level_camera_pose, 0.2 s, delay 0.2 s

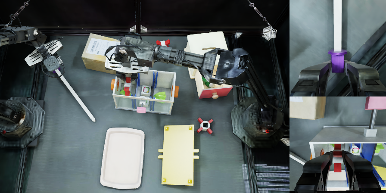R -58 941 451, 0 100 0, 99 0 -13, 18. L -388 1042 563, 8 99 -10, -79 0 -62, 24. Camera 1066, 0 93 37, 100 0 0
R485735363500600500599500487018 L403761391508599490421500438024

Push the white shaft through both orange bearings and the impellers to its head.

R485735363500600500599500487000 L399749386510599491434500425000
